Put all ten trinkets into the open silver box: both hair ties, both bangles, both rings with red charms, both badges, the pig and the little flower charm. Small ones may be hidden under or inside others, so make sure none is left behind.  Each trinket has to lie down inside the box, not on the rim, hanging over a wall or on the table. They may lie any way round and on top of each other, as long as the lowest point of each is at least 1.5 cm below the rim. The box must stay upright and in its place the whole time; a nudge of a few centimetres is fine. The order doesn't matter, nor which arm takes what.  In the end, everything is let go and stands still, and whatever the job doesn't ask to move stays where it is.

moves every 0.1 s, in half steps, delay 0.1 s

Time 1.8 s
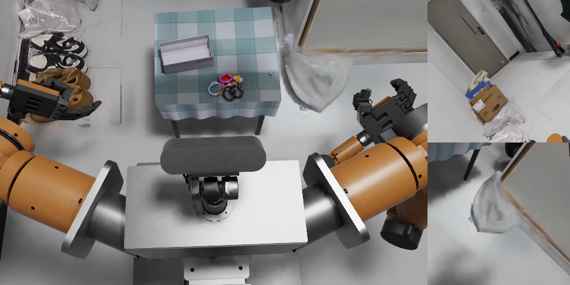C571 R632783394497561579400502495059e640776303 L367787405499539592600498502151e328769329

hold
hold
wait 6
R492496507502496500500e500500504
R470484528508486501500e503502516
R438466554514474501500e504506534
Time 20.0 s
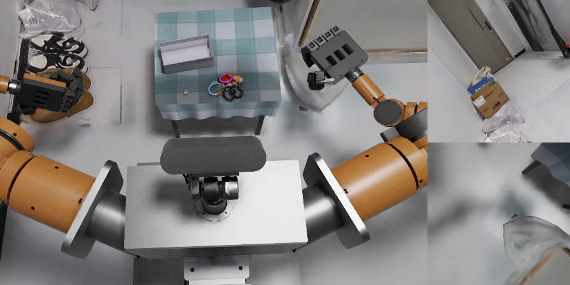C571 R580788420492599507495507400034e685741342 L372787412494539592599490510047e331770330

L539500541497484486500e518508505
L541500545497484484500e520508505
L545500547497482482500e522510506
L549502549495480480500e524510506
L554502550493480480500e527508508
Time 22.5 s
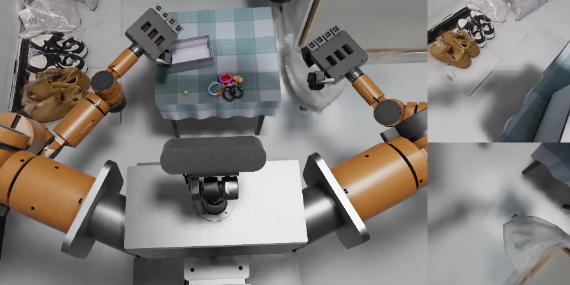C571 R580788420492599507495507400034e685741342 L456795449488597523508478597047e371774344

L558502466485484491500e533490514
L552500462487484493500e531488514
L547498461489484493500e527488514
L541496461491484493500e527486514
L533494462494484494500e527486514
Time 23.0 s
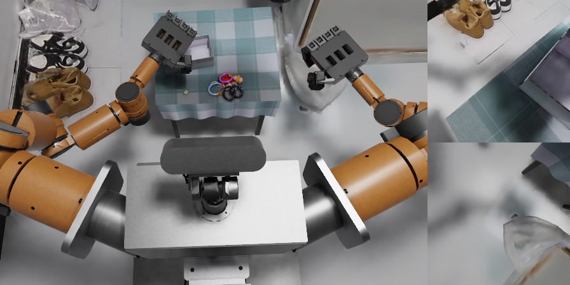C571 R580788420492599507495507400034e685741342 L470796440494599509490490599047e379771347

L527492460494484496500e525486514
L523490460496486496500e525486512
L519488463498486496500e523486512
L514488465500486498500e521486513
L510486467502488498500e519486513
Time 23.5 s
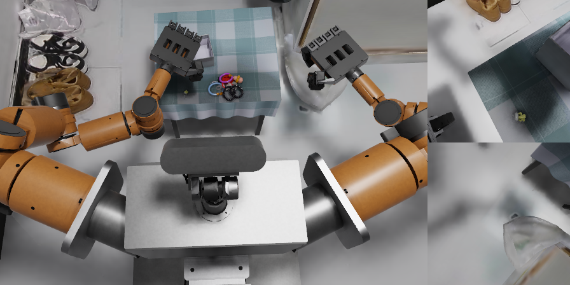C571 R580788420492599507495507400034e685741342 L475794429496600504475495597047e386767350

L506486470502488498500e517488511
L502484474504488498500e517488511
L500484476506488498500e515488511
L496484478504490498500e515488509
L497484480504492498500e511490507
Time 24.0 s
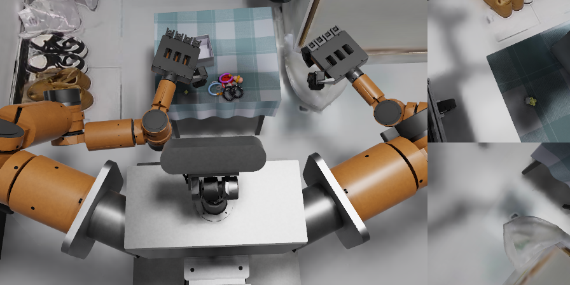C571 R580788420492599507495507400034e685741342 L476790422498600507463493593047e390764353

L497484482506492498500e511490507
L495486484506492498500e511490507
L495488486504494498500e508492505
L495490490504496498500e506494506
L495492492504496498500e506494504
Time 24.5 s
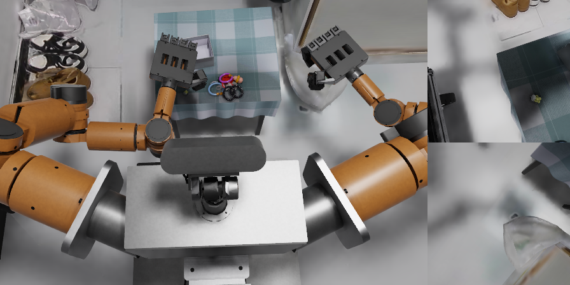C571 R580788420492599507495507400034e685741342 L474786418500599511456490589047e393761355

L498494494e506496502
L500496496e504498502
Le504498500
hold
hold
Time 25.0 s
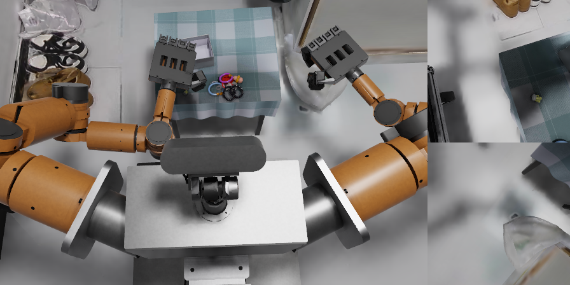C571 R580788420492599507495507400034e685741342 L474785417501599512455489589047e393761355

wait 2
L500530502500498500500e503506490
L500588500e500518476
L498600496e498520474
L494550496e499510486
L498510498
hold
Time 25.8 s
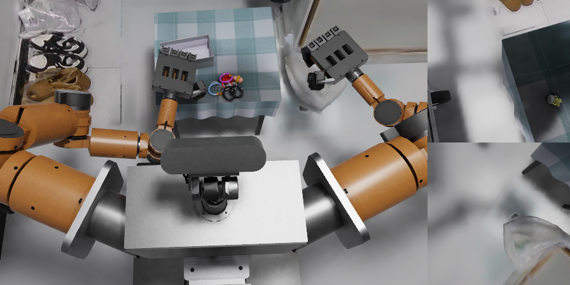C571 R580788420492599507495507400034e685741342 L473800417500599512454489588047e393764351

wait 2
L496510498500500500496
L492522495
L489522493
L492522495500500502495
L492526495500500500495
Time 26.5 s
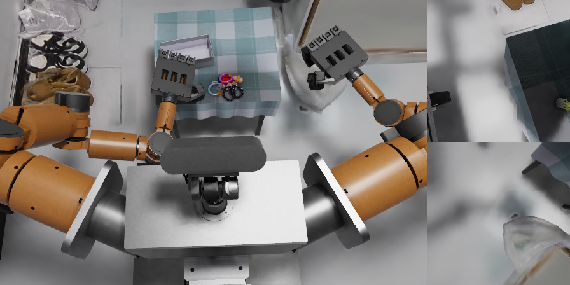C571 R580788420492599507495507400034e685741342 L472804416500599512454489588040e392765350

L494528494
L492528495
L494520496
L496520498
L498526498
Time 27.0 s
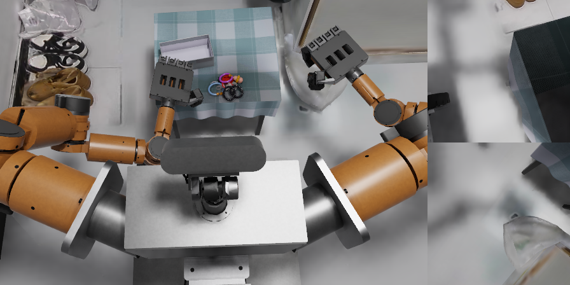C571 R580788420492599507495507400034e685741342 L470811415501599512454489588038e391766349

L500518498
L500512500
L500512500
L498510502500500502495
L498506504500500502495
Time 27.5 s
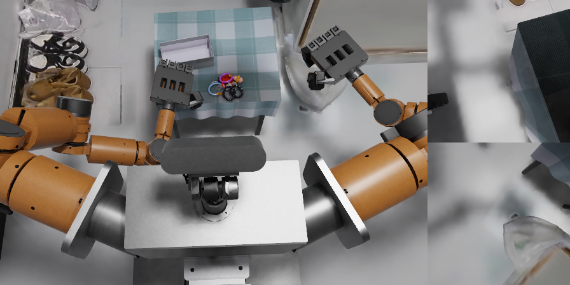C571 R580788420492599507495507400034e685741342 L470815415500599512454489588035e392767347

L498504504500500500495
L498506504500500500495
L498506502500500500495
L500504500500500500495
L500502500500500500495
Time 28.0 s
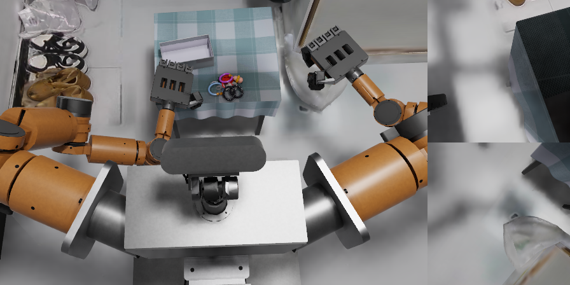C571 R580788420492599507495507400034e685741342 L470816415500599512454489588023e392767347

L500502500500500500495
hold
hold
L500488500
L500476500
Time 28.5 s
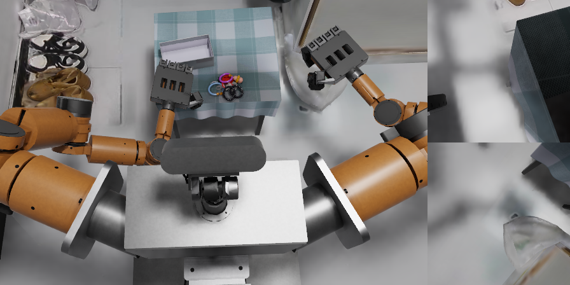C571 R580788420492599507495507400034e685741342 L470816415500599512454489588016e392767348

L500476500
L500476500
L500474502
L500472502
L500472500
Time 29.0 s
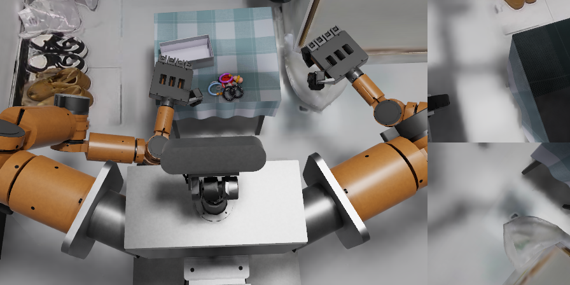C571 R580788420492599507495507400034e685741342 L470809415500599512454489588016e390766349

L500472500
L500480502
L502480502
L500474500
L500476500
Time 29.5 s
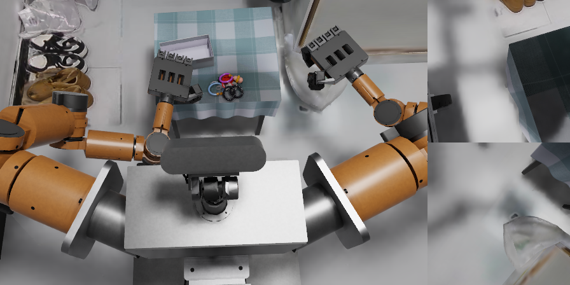C571 R580788420492599507495507400034e685741342 L470803415500599512454489588016e390765351

L500488502
hold
hold
hold
L501498512500496496500e506498502
L499490548495482488500e524488506
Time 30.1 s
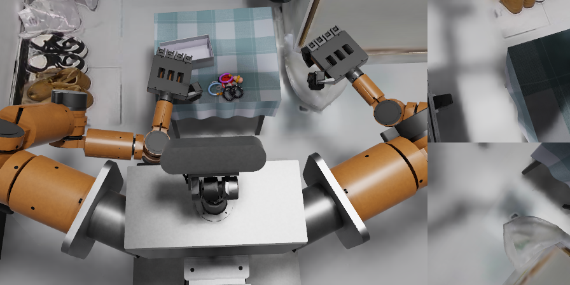C571 R580788420492599507495507400034e685741342 L470800416501599512454489588016e391764352

L496482584486468477500e549476511
L493476603482458467500e563466514
L491478601477452461500e573456513
L494486583473452460500e573450511
L496492558473458462500e565452510
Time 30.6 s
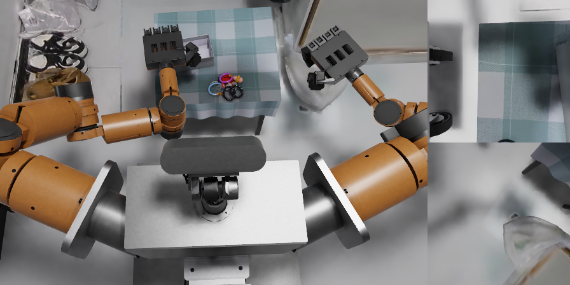C571 R580788420492599507495507400034e685741342 L468796439526597500427519565016e404757355

L500498534480468467500e548460505
L503500516487480481500e530476502
L502500504494492494500e514488501
hold
hold
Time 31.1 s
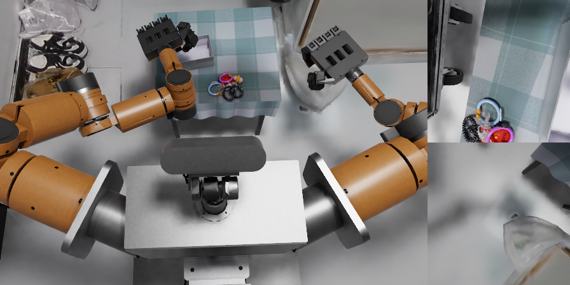C571 R580788420492599507495507400034e685741342 L468796445545589495421542545016e414749356

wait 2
L500512500
L500524500
L500524500
L500524500
L500526500
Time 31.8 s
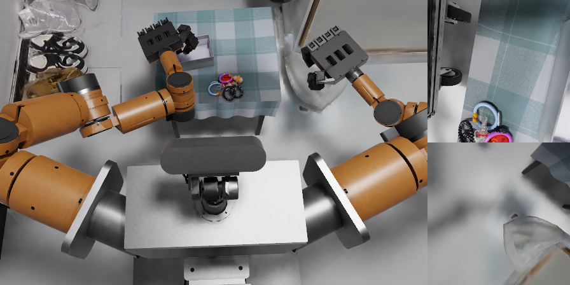C571 R580788420492599507495507400034e685741342 L468800445545589495421542545016e415749355

L498528498
L498522498e494500504
L500518500e496498506
L500506502502502500517
L500502500500502500517
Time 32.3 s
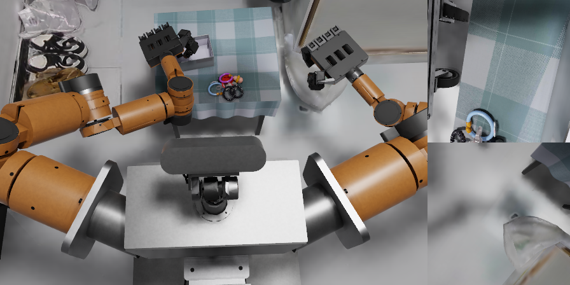C571 R580788420492599507495507400034e685741342 L468806445545589495421542546022e415748355

L498502500500500500505
hold
hold
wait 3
L500488500
L500476500
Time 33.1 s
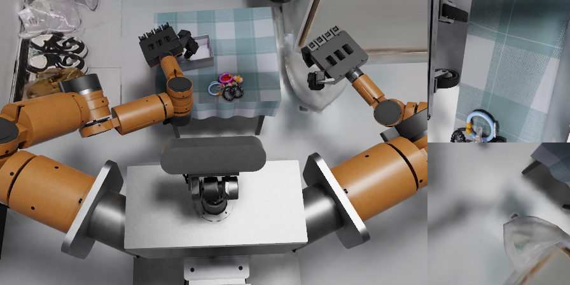C571 R580788420492599507495507400034e685741342 L468806445545589495422542546033e414749355

L500472500
L500480500
L502480502
L500476502
L500472500
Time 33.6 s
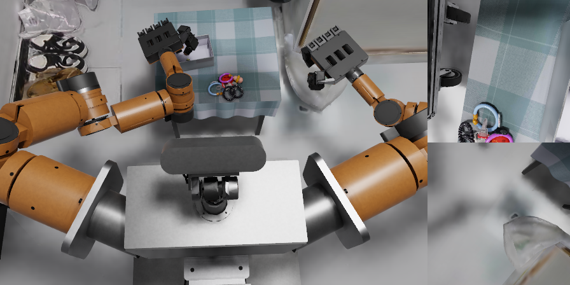C571 R580788420492599507495507400034e685741342 L468799445545589495422542546032e413748357

L500472500
L500472502e493486517
L500472502e493486519
L500474502
L500476500500500500537
